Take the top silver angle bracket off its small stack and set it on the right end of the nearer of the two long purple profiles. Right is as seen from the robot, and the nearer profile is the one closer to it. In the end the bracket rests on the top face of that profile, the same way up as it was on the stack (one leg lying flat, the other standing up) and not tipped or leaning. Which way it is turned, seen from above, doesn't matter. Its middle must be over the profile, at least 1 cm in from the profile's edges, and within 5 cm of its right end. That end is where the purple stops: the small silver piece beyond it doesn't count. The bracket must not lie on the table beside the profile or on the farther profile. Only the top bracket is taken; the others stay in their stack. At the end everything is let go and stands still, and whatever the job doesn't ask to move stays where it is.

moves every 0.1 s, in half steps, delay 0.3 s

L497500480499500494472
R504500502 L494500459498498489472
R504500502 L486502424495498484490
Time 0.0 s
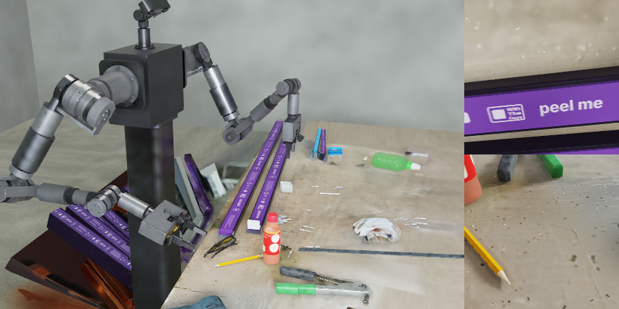C520 R476696596588536470466503406080e330672637 L563697788499600501467500406080e510674812

L481502397493498481500
L476504385493500481500
L478506384492500479500
L478510396492500479500
L479512409495500480500e469516484
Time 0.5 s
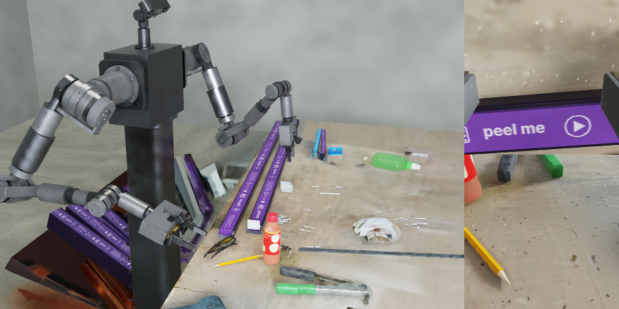C520 R476696596588536470466503406080e330672637 L561696768516599496471501404054e505677805

L481520432495498480500e471518506
L487526452495498480500
L488530477497500488500
L491530496499500494500
L497518502
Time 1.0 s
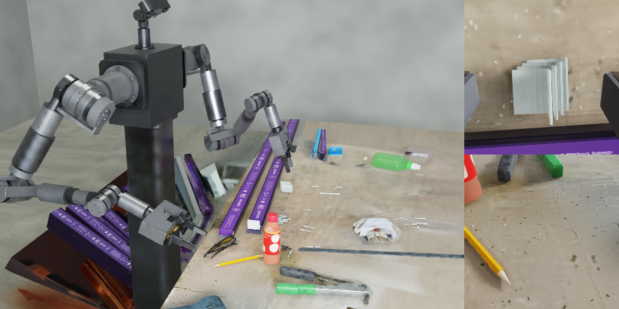C520 R476696596588536470466503406080e330672637 L558699745536593489473499404054e496681800

L495508503
L498504501
hold
hold
hold
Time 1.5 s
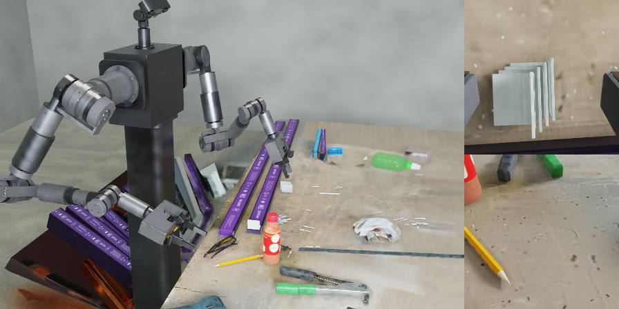C520 R476696596588536470466503406080e330672637 L557703744539591488473498404054e491684803

L496512505502500499460
L494522509500498500460
L492528510501496502479
L493528507501496502494
L495524503
L498522504500498500500
L499516503
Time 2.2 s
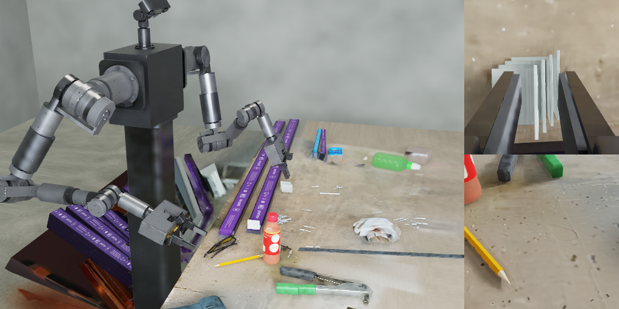C520 R476696596588536470466503406080e330672637 L556707745539591488475498403014e489686805

L498512501
L498508501
Le507498507
Le509498506
hold
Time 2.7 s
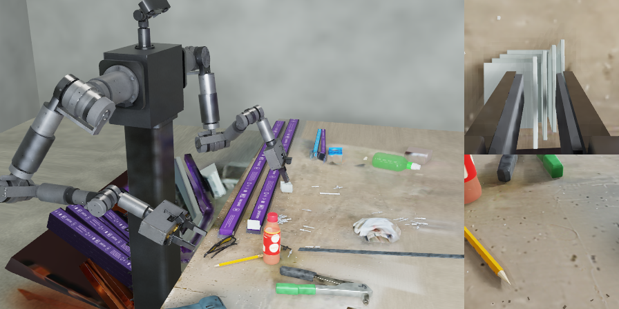C520 R476696596588536470466503406080e330672637 L555711746539591488475498403014e487687807

hold
hold
L500500500500500500495
L500500500500500500495
L500500500500500500495
L500500500500500500495
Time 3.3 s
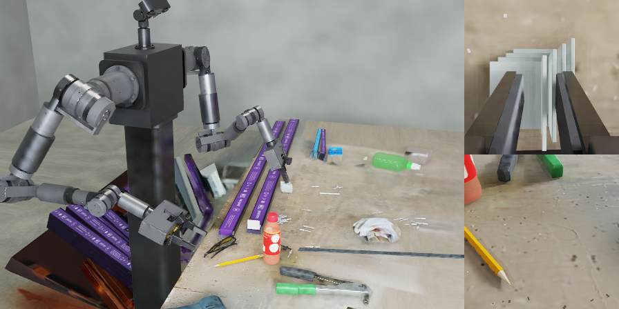C520 R476696596588536470466503406080e330672637 L556711746540591489476499403010e488687808

hold
hold
hold
hold
L504488500
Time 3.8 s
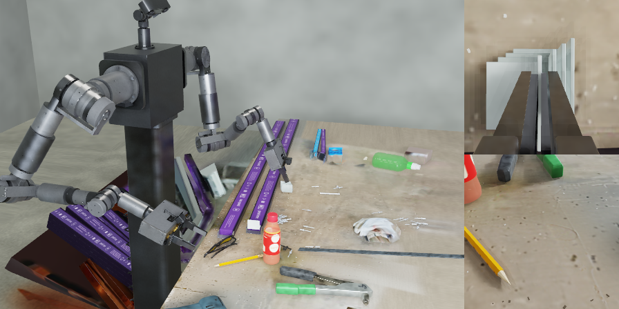C520 R476696596588536470466503406080e330672637 L556711746540591489476499403001e489686807

L507476500
L514458500
L519446500
L520452497
L515464498
L506482499
L503494498
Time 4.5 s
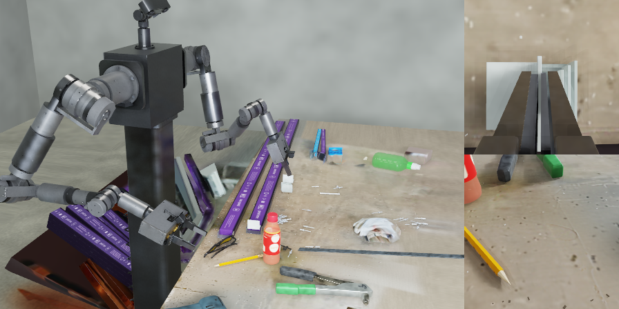C520 R476696596588536470466503406080e330672637 L559702747539591490476500403001e493684805

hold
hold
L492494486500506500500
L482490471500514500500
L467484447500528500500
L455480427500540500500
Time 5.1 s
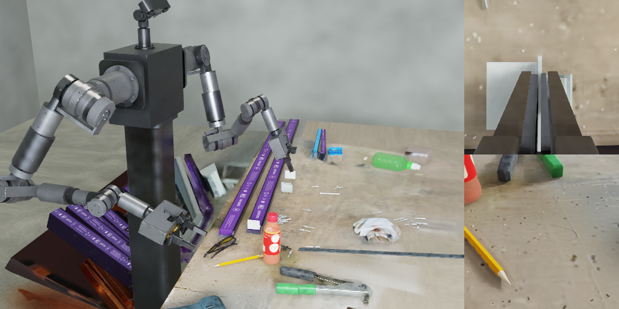C520 R476696596588536470466503406080e330672637 L560699747539591490475500403001e496682802

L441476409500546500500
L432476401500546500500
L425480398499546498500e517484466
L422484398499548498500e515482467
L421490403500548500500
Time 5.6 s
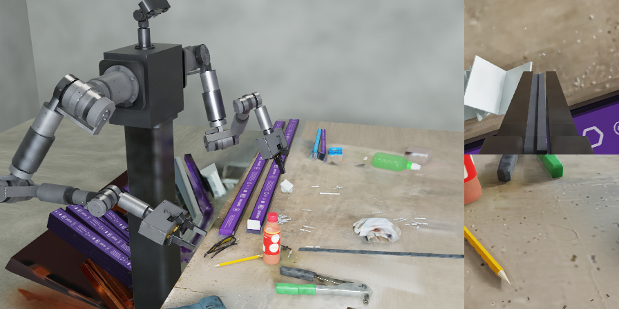C520 R476696596588536470466503406080e330672637 L546694726533591476442500419000e498680796

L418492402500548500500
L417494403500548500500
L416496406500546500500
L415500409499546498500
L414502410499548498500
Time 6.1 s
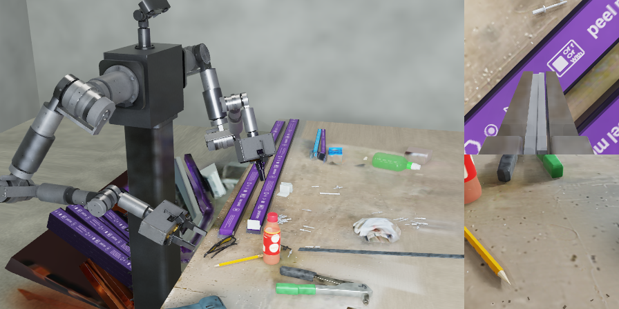C520 R476696596588536470466503406080e330672637 L524692700519591464412500453000e500675785

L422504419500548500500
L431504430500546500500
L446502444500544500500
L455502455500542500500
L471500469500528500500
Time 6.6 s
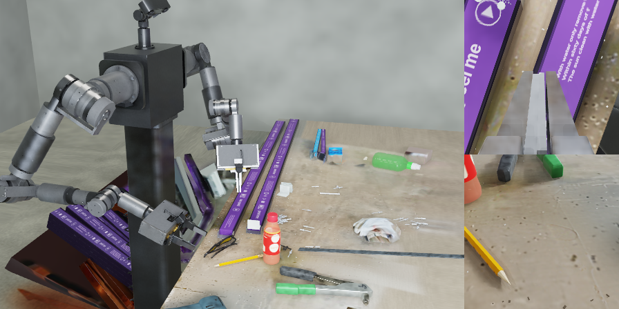C520 R476696596588536470466503406080e330672637 L502694677501591459400500498000e500670774

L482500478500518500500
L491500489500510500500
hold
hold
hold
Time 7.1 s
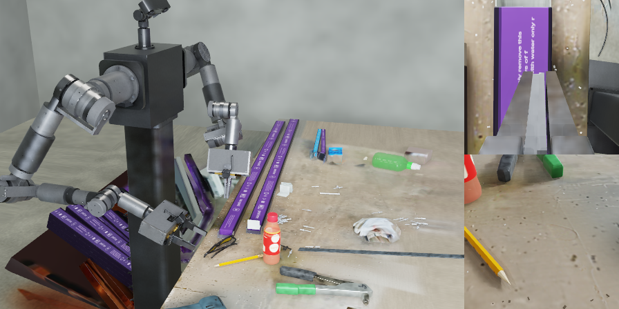C520 R476696596588536470466503406080e330672637 L494694669491591460403500523000e501665768

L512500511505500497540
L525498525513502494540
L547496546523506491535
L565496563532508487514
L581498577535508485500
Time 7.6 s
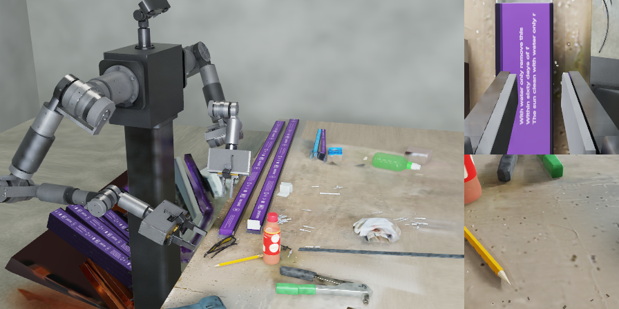C520 R476696596588536470466503406080e330672637 L496694672492593465403501524040e504663767

L590498588535508485500
L591502594534508486500
L591508594534508486500
L589516598535506485500
L587518599537506484500e519494519
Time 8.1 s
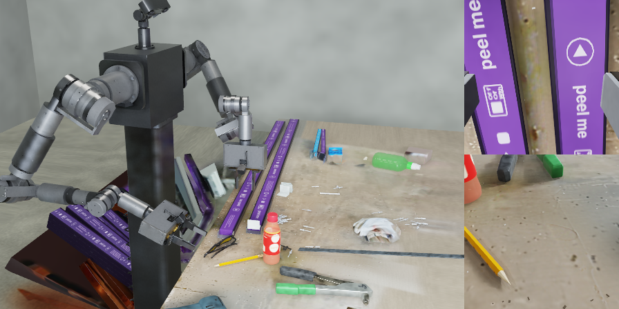C520 R476696596588536470466503406080e330672637 L518695696503600500406503534054e514653768

L584524601537508484500e510506520
L573530598535508488500
L566530591537508487500
L561528582538506486500
L548524567534506486500e484520501
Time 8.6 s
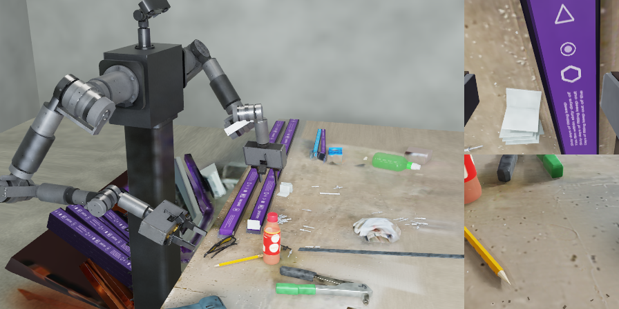C520 R476696596588536470466503406080e330672637 L538700720516594529409502542054e519651772

L539520556530506488500e474530495
L515522535517504497500
L509514523506502499500
L508506514
L503502505e488514500
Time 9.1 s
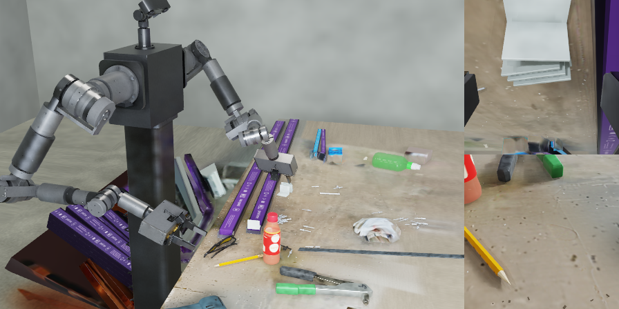C520 R476696596588536470466503406080e330672637 L550707737528580554412499547054e519653775

Le486512497
L494504499
hold
hold
hold
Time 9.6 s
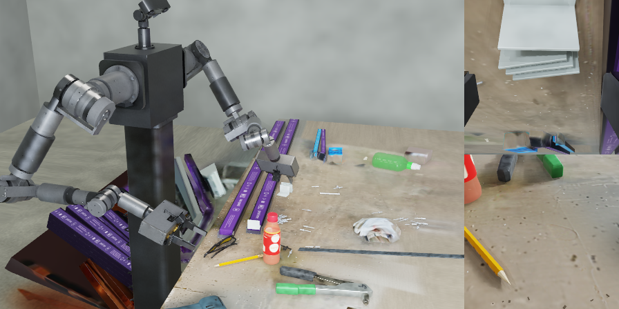C520 R476696596588536470466503406080e330672637 L552707739529579554412500547054e518655776

hold
L502512503490502506500
L505524504480506513500
L505524509485504509500
L504520510491500505500e477534519
L502510503e474528504
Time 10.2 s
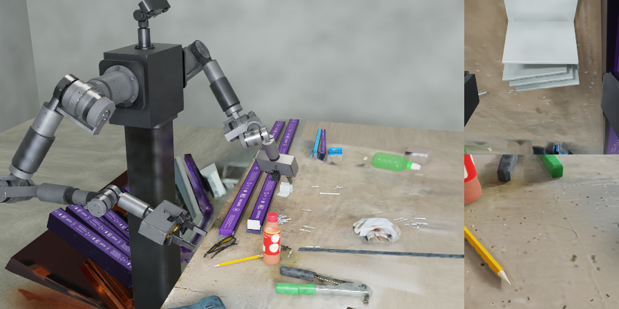C520 R476696596588536470466503406080e330672637 L552709738527584547413500550054e518657778

L490508499
hold
hold
hold
L502504499500500500494
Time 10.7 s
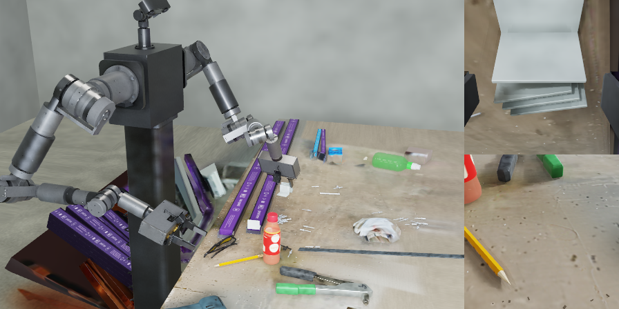C520 R476696596588536470466503406080e330672637 L553712740525586544413500550054e517661782

L500508500500500500494
L500512500
L500516500e479518497
L500514500e475520494
L494514499
L497510499
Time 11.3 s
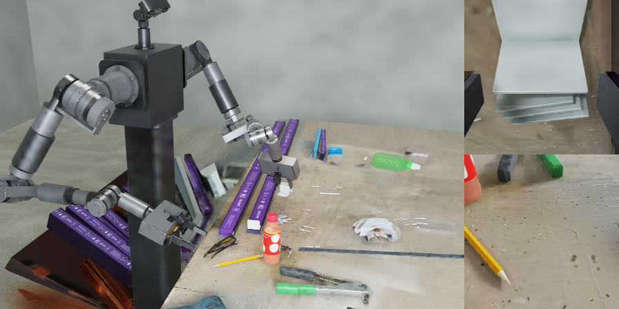C520 R476696596588536470466503406080e330672637 L553714740526586544414500550050e516662782

L498506501
L498502501500500500494
L500500500500500500494e490508499
L500500500500500500487e492506498
L496502498498500501487
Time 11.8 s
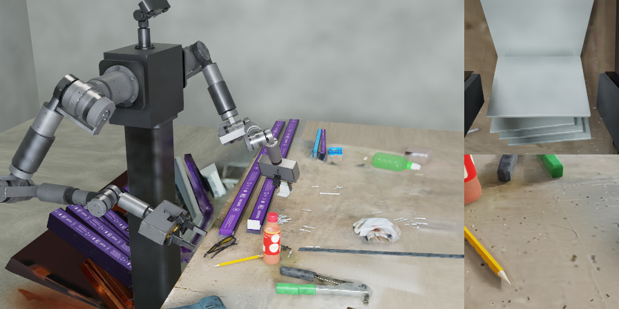C520 R476696596588536470466503406080e330672637 L552716740525586544413499550046e513664781

L500500500500500500487
L501500502500500500494
L500500500500500500494
L499490498500500500494
L498480497500500500504
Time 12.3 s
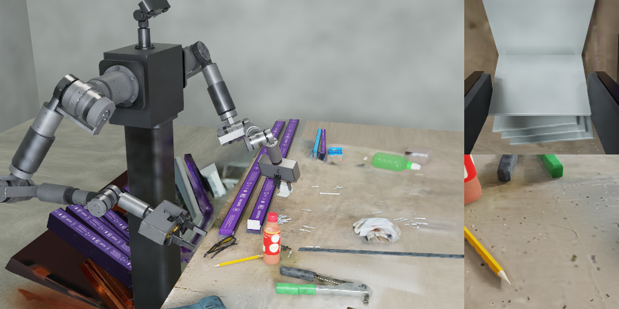C520 R476696596588536470466503406080e330672637 L553716739525587543413500550041e512664781

L499466494
L496454490
L498458489
L499464491
L500480496
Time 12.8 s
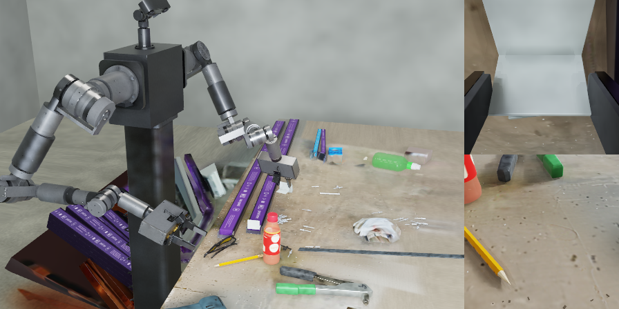C520 R476696596588536470466503406080e330672637 L552709739525586545413499550041e513663780

L502496499
hold
hold
L493496488494500501500
L485494476487498506500
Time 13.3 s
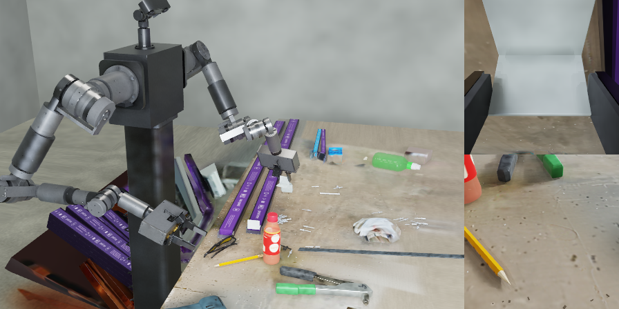C520 R476696596588536470466503406080e330672637 L552705738525586544413500550041e513662778

L475490456476496510500
L467488443466494514500
L455484427460492515500
L446482416460490515500e491504494
L435484406460492515500e494502494
L435484406460494515500
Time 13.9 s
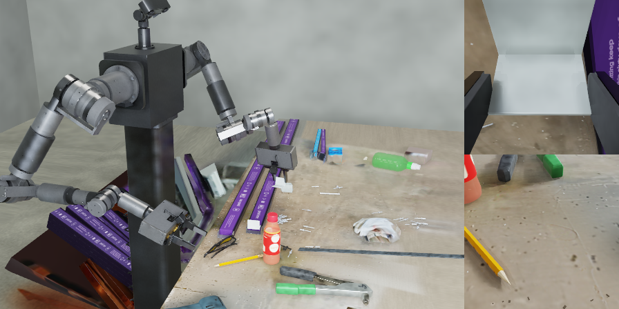C520 R476696596588536470466503406080e330672637 L545702725515596522411503545041e510663776

L429488405461494517500
L427492404461492517500e479518504
L423496406458492516500e484522517
L430500414462494514500
L426508414463492516500
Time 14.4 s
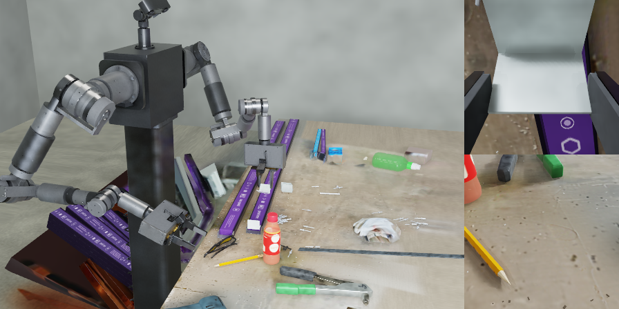C520 R476696596588536470466503406080e330672637 L525698697498599483407505536041e503667774

L423514414461492517500e463538528
L427522420461494517500e470538542
L441528435463494516500
L448534447467492516500
L454538453470494516500
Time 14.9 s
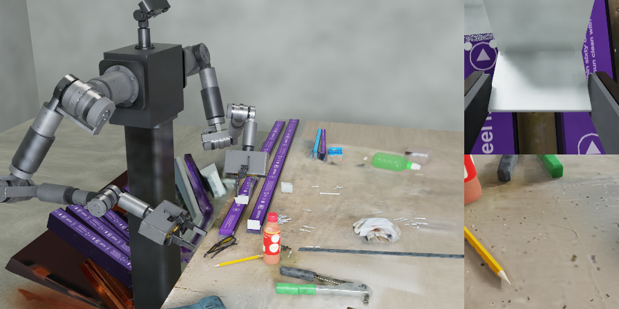C520 R476696596588536470466503406080e330672637 L506698673488583446404504528041e494675779

L466540464481496512500e481520530
L478542476493496504500e502506518
L491532485
L495522491
L497510495
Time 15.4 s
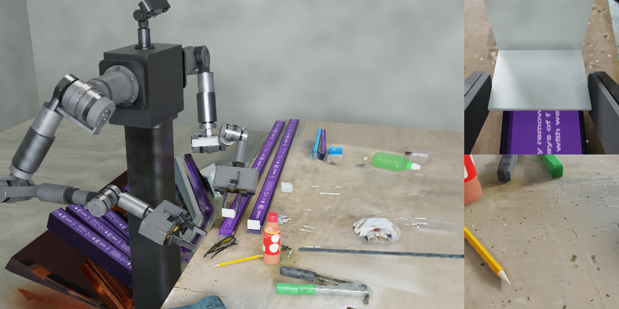C520 R476696596588536470466503406080e330672637 L497706660483567427403500522041e484683786

hold
hold
hold
hold
L501502502
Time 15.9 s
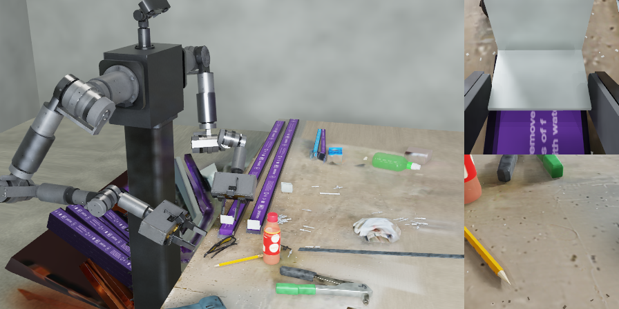C520 R476696596588536470466503406080e330672637 L496710659484567428403500522041e484683787

L501504502
L500504500
L501504502
L501506502e513498506
L501506502e516498507
L502506503
L501504502
L501504502
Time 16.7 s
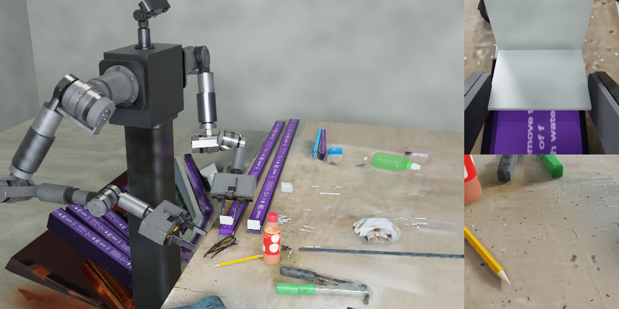C520 R476696596588536470466503406080e330672637 L496711659484567427403500522041e485683787

L501504502
L501504502
L501506502
L500506500
hold
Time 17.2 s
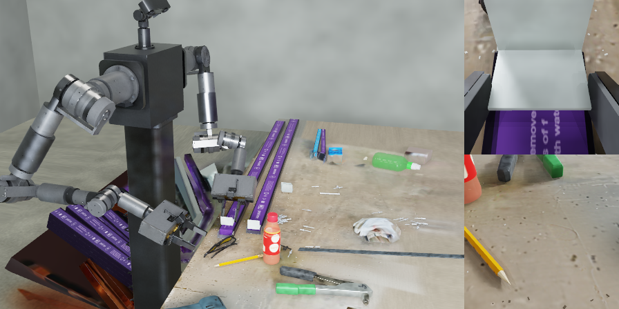C520 R476696596588536470466503406080e330672637 L497711659484567427403501522041e486683788

L501502502
L503504501
L502506499
L500506500
hold
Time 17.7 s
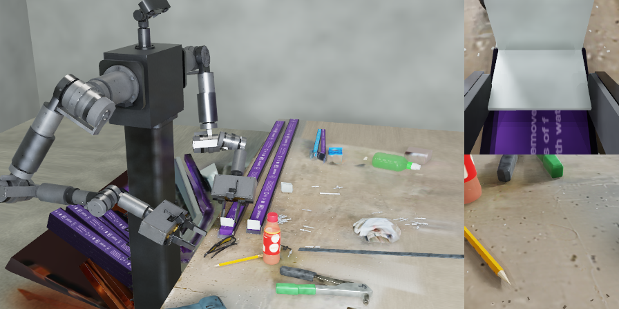C520 R476696596588536470466503406080e330672637 L497712659484567428403501522041e486683788

L501502502
L500504500
L500504500
L500504500
L500506500
L501504502
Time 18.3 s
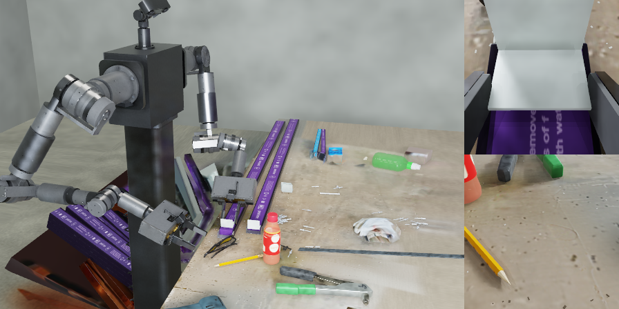C520 R476696596588536470466503406080e330672637 L496714659484567428403501523041e485683788

hold
L500500500
hold
hold
hold
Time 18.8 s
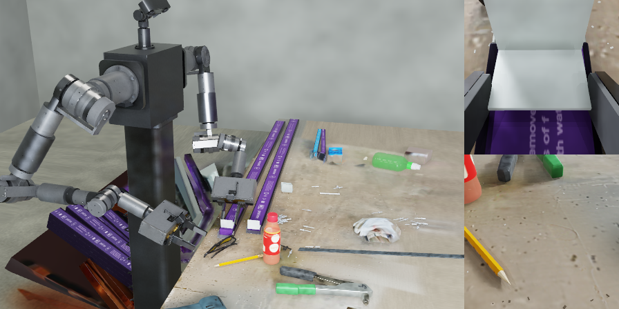C520 R476696596588536470466503406080e330672637 L496714659484567427403501522041e485684789

L500500500500500500514
L500500500500500500512
hold
hold
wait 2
L501484506500500500507
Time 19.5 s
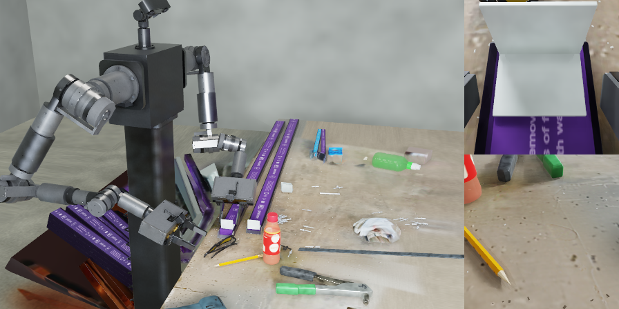C520 R476696596588536470466503406080e330672637 L496714659484567427403501523053e485684789

L502466511500500500507
L505442516500500500522
L506424522500500500521
L506432517497500499505
L506448513
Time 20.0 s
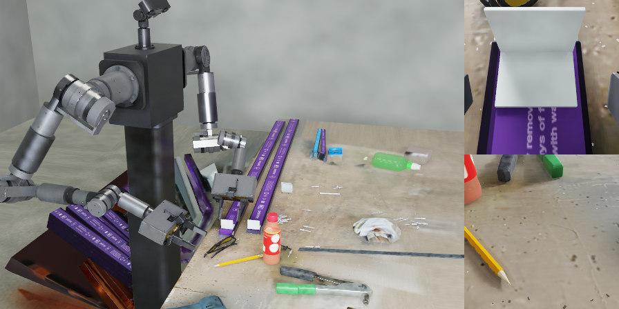C520 R476696596588536470466503406080e330672637 L497708662483568428403500522075e486683789

L503472505
L502492499
hold
hold
hold
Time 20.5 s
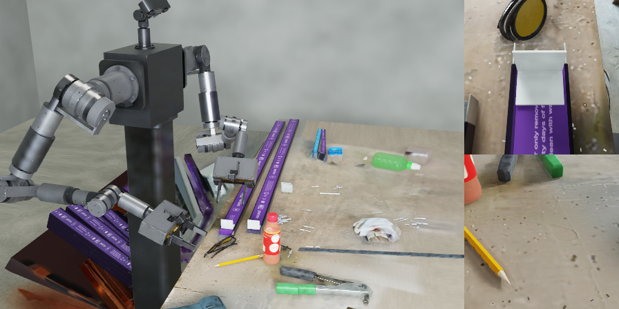C520 R476696596588536470466503406080e330672637 L498697665484567427403501523080e489682789

hold
hold
hold
hold
hold
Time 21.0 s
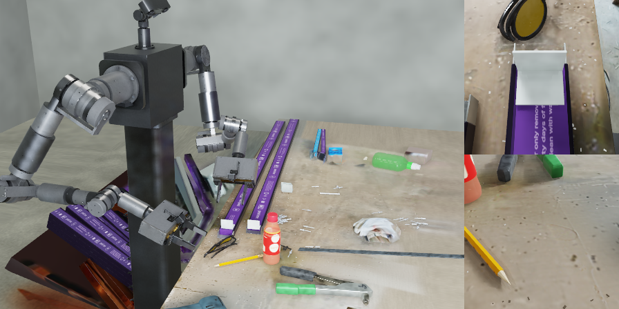C520 R476696596588536470466503406080e330672637 L498697665484567427403501523080e490682789

hold
hold
hold
hold
hold
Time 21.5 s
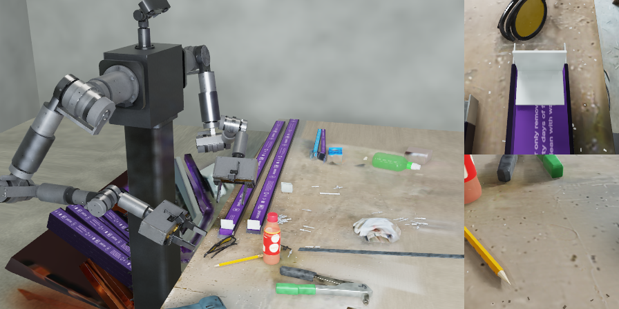C520 R476696596588536470466503406080e330672637 L498697665484567427403501523080e490682789

done
